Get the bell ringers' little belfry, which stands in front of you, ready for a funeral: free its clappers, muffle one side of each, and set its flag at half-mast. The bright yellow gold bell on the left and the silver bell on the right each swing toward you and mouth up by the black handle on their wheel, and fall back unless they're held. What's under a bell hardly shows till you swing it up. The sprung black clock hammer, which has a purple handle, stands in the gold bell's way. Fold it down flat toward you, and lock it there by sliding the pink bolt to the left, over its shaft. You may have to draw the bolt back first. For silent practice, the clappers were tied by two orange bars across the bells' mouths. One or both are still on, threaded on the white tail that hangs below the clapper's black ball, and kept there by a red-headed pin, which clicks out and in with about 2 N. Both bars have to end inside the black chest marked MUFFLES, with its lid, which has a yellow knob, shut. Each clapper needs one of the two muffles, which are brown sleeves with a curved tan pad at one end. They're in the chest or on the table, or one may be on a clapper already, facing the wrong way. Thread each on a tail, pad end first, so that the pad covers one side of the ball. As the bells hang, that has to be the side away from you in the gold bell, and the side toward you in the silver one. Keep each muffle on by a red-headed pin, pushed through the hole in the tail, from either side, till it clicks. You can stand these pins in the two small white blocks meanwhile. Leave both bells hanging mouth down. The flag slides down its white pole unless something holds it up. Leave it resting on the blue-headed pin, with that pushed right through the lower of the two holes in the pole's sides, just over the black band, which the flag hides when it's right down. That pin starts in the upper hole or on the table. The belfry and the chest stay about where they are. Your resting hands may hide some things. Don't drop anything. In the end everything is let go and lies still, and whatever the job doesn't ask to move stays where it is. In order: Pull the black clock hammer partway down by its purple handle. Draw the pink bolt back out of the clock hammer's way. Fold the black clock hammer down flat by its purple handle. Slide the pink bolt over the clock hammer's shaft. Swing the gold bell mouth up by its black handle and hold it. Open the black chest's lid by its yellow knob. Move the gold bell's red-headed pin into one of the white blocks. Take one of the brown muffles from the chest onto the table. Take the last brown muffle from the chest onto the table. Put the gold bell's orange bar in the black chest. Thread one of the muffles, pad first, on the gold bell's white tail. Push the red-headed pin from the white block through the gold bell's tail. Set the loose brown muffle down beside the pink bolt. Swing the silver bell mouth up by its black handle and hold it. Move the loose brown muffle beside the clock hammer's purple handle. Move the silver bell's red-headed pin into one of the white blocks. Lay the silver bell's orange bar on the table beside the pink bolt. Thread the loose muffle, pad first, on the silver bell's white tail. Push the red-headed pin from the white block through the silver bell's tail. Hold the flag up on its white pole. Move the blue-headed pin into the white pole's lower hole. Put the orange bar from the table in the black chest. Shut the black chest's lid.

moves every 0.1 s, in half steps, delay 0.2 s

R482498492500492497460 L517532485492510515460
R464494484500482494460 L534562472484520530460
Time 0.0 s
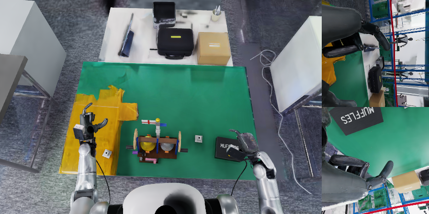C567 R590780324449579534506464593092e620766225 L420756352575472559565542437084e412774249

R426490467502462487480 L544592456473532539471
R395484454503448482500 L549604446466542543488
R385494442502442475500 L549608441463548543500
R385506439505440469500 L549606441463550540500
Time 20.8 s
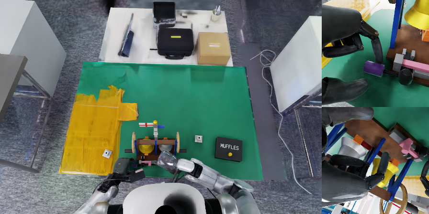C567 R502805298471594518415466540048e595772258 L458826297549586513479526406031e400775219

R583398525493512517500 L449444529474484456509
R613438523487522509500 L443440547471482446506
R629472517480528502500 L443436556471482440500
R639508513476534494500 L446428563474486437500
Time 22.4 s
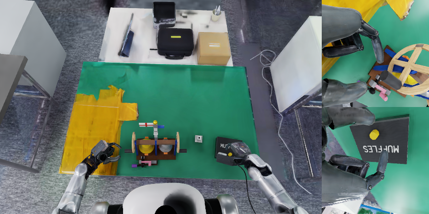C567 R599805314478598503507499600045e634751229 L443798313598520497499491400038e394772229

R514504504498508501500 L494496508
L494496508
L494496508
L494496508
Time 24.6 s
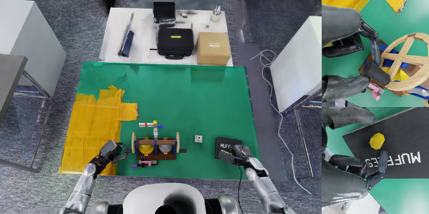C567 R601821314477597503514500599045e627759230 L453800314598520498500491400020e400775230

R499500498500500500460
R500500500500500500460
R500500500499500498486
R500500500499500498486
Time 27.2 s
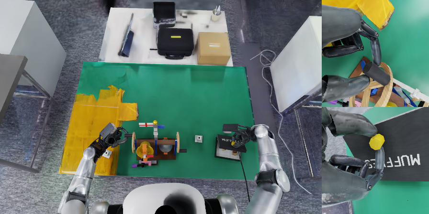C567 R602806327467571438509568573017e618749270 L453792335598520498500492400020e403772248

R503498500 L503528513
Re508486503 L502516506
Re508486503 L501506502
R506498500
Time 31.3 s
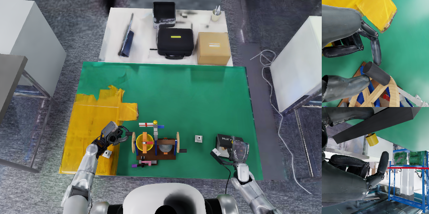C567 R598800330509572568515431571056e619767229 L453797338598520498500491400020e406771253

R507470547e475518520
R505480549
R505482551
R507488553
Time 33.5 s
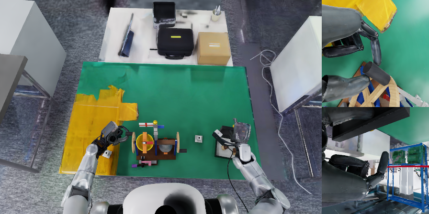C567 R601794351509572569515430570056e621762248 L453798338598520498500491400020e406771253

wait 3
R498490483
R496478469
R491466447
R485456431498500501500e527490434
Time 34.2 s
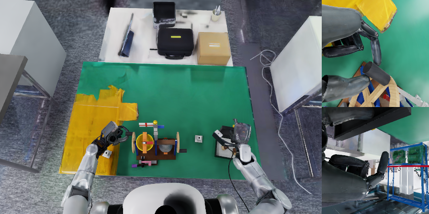C567 R600791347509571569515430570056e623761244 L453798338598520498500491400020e406771253

R440466438495490515475e501512441
R401484451493484528475
R375488461489478536491
R369484466486478542500
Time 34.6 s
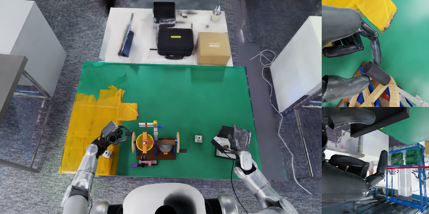C567 R589785337498574568517434573033e624761237 L453798338598520498500491400020e406771253

R363480471483474541500e446546497
R363476477482472540500e436548503
R365470477482472540500
R365466480483470539500
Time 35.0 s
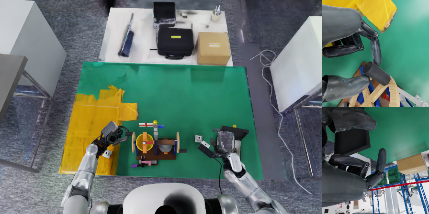C567 R561782331465576554520450584033e616768237 L453798338598520498500491400020e406771253

R365464480483468539500
R365464477485466540500
R365466477483468541500e419530526
R365470480480472541500e408528525
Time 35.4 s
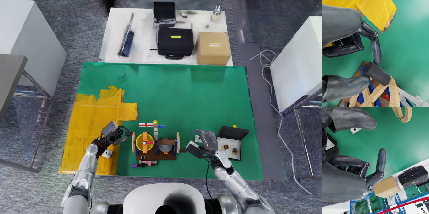C567 R534775326434568532511466593033e603774242 L453798338598520498500491400020e406771253

R364472484475478544500
R362480486472480544500
R387488490475488535500
R411494493477494525500
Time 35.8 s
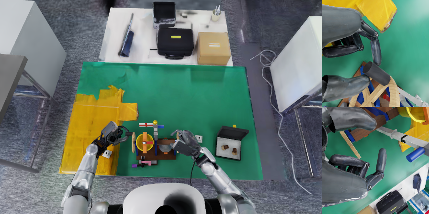C567 R504771322411545507501488599033e585778247 L453798338598520498500491400020e406771253

R453498498486496515500
R483498499497498505500
hold
hold
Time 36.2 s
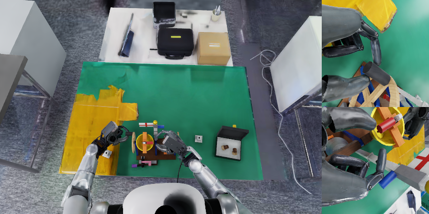C567 R495770321407537501500496600033e576779248 L453798338598520498500491400020e406771253

hold
Re509498508
Re530492525
Re535488531
R504504502e520492517
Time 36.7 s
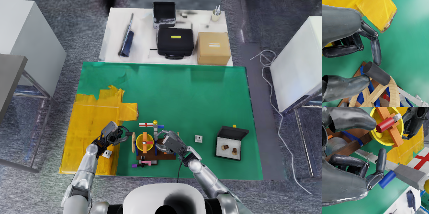C567 R495770321407536502500496600033e577779250 L453798338598520498500491400020e406771253

hold
hold
hold
hold
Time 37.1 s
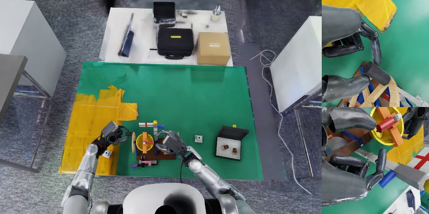C567 R495770321407537501500496600033e580778252 L453798338598520498500491400020e406771253

R493508492507500499500
R485516483516500500500
R477520483511498501500
R472518490506498500500
R470512497
R469508498
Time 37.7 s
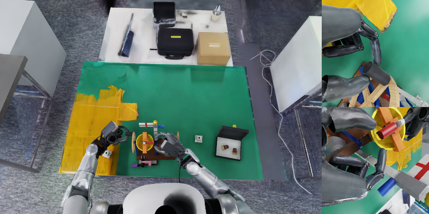C567 R492773319407537504500487599033e578778251 L453798338598520498500491400020e406771253

R473506500
R476504500
R486502499
R493498498
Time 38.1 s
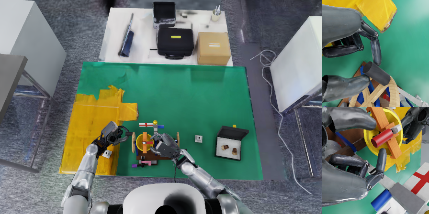C567 R487776319407537504499487599033e575778251 L453798338598520498500491400020e406771253

R497498500500500500467
R497498500500500500467
R499498498500500500493
R499498498500500500493
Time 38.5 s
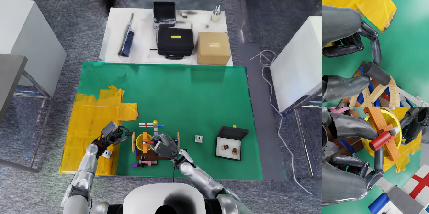C567 R486776319407537504499487599010e574778251 L453798338598520498500491400020e406771253

R499498498500500500493
hold
hold
hold
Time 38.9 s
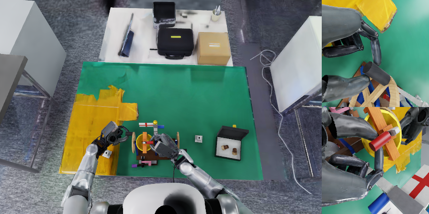C567 R486776319407538504500488599010e574778251 L453798338598520498500491400020e406771253

hold
R499498498501500502514
R500498500501500502514
R500500500500500500510
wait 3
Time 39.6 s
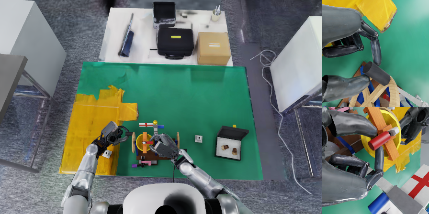C567 R486775319407537504500487599016e574778251 L453798338598520498500491400020e406771253

R500496500
R497492500
R498494501501500502482
R500496500501500502482
R500498500500500500490
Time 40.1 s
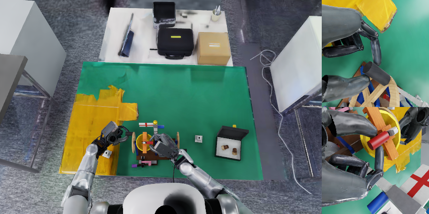C567 R486775319407537504500487599014e574778252 L453798338598520498500491400020e406771253

R500498500500500500490
R500498500500500500490
hold
hold
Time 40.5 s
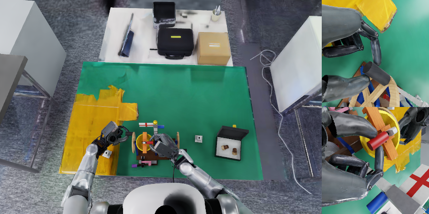C567 R486775319407538504500488599014e574778252 L453798338598520498500491400020e406771253

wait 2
R508500501
R518500500
R531498502
R538498501
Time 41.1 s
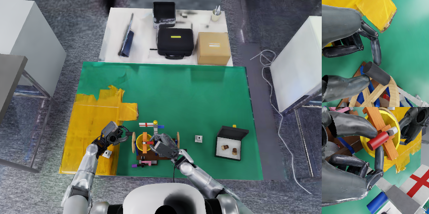C567 R488775319407538504499488599014e577778252 L453797338598520498500491400020e406771253

R565492510514492488490
R587488517524486476490
R613482531537482460490
R624480532544478450490
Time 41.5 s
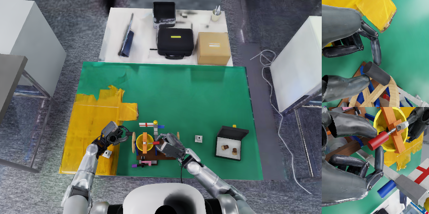C567 R499773320410544502492479598014e587775254 L453797338598520498500491400020e406771253

R635488538546478446490
R635502536543480446490
R625528533538478443490
R616554529531474438490
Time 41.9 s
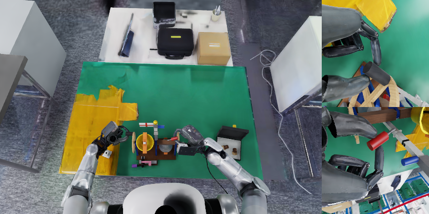C567 R524771326431572507464458583014e608764261 L453797338598520498500491400020e406771253

R600578532523478435490
R587590535517484432490
R573598537516486433490
R567598543520488435490
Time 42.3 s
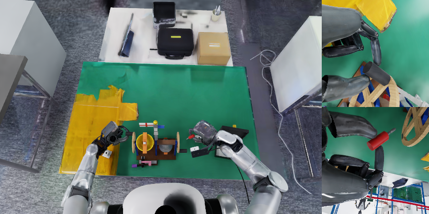C567 R546789332476596515430472566014e617753267 L453797338598520498500491400020e406771253

R555596542521488436490
R548592540524488439490
R527568524515492463490
R508548509505496485490
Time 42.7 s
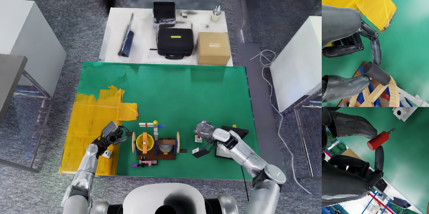C567 R558808340517594530418497557014e614751272 L453797338598520498500491400020e406771253

R501524504
R500510500
hold
hold
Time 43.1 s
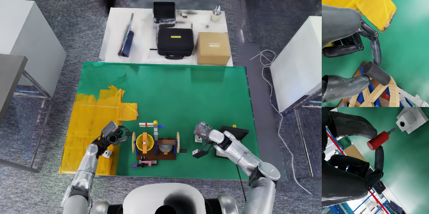C567 R558812341521592532417500556014e611752273 L453797338598520498500491400020e406771253

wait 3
R502512499501502504490
R502522499502502509490
R502528499
R500524500
R500524500
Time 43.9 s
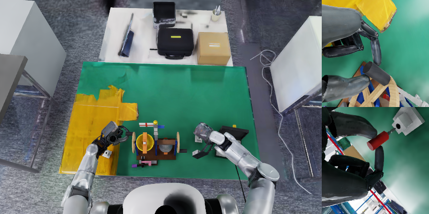C567 R559817341518593533418496557014e610754273 L453797338598520498500491400020e406771253

R499524498e485518492
R499522498e485518492
R497520497
R499510498
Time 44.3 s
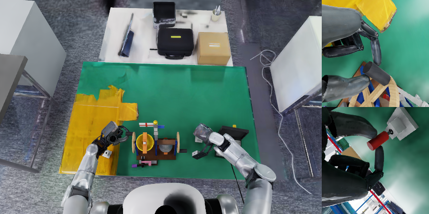C567 R559822341518593533418496557014e608756272 L453797338598520498500491400020e406771253

hold
hold
hold
R500500500500500500521
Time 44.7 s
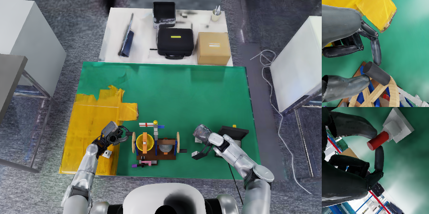C567 R559822341518593533418496557014e607757272 L453797338598520498500491400020e406771253

R500500500500500500521
R500500500500500500515
hold
hold
hold
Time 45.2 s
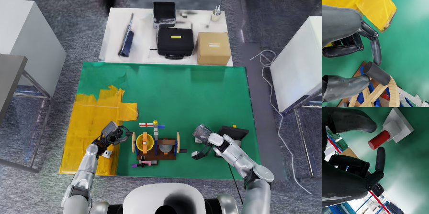C567 R559822341518593533418496557027e608757272 L453797338598520498500491400020e406771253

hold
R498482494
R492466488
R508450482501510502500
R523444475503518503500
R575464464503542500509
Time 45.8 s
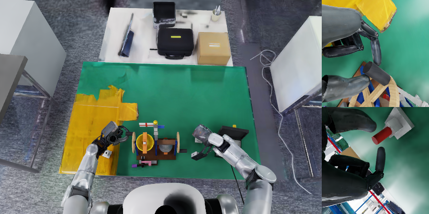C567 R558816339518593532419496559027e612756268 L453797338598520498500491400020e406771253

R616484454503566500509
R636514449495572497505
R638530451489568496500
R615546470489558499500
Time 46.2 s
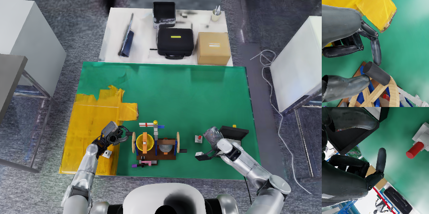C567 R577812331529593523450495586034e622755258 L453797338598520498500491400020e406771253

R596558488491550502500
R549538495494528502500
R512512495497508500500
hold
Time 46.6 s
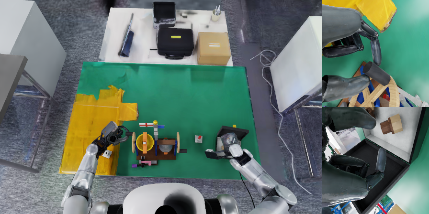C567 R596821327534594506482501598034e625756250 L453797338598520498500491400020e406771253

hold
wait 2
R503514500
R508528501
R509536498498500501496
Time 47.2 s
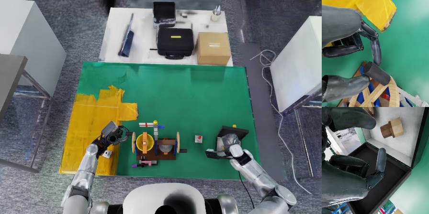C567 R596821328534594506482500598034e624757250 L453797338598520498500491400020e406771253

R510536499
R510532499
R507526499
R503514500
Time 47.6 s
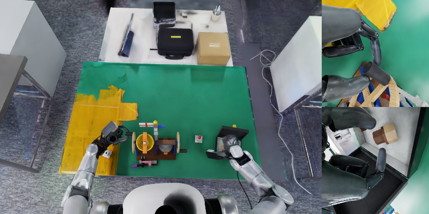C567 R599828328533594506482500598034e623759251 L453797338598520498500491400020e406771253

R500506500
R500500500500498500468
R500500500500498500468
R500500500502500499485
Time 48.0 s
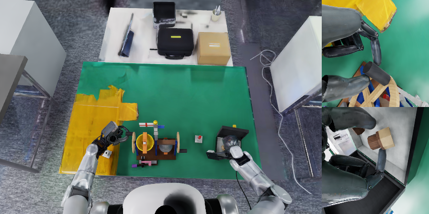C567 R599830328533594506482501598019e622759251 L453797338598520498500491400020e406771253

R500500500502500499485
R500500500500500500485
hold
hold
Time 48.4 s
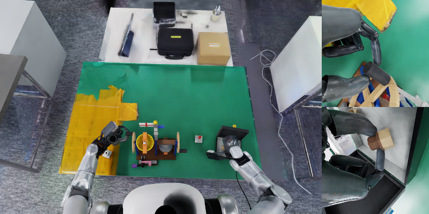C567 R599830328534594506482500598019e622759251 L453797338598520498500491400020e406771253

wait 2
R499484498
R500468500
R502452499
R500444497
R482456471500504503490
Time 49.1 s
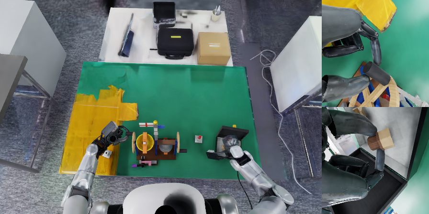C567 R598823327533594506482501598019e625757249 L453797338598520498500491400020e406771253

R465472445500508506490
R444494416499510508490
R433506399498512510490e488534426
R423512389495512512490e452568391
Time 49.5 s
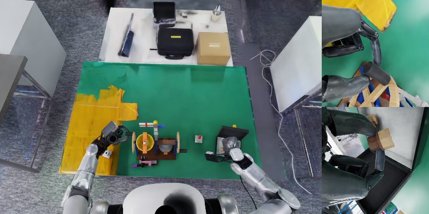C567 R591817318530595505487499599019e625758242 L453797338598520498500491400020e406771253

R421514389496514514490
R446526420496512511490
R472534456495506507490e454530445
R494518487e472516474
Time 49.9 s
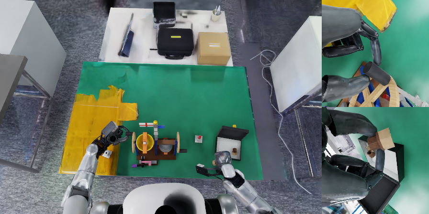C567 R577820298523597501495500600019e618767226 L453797338598520498500491400020e406771253

R495508491
hold
hold
R503514500
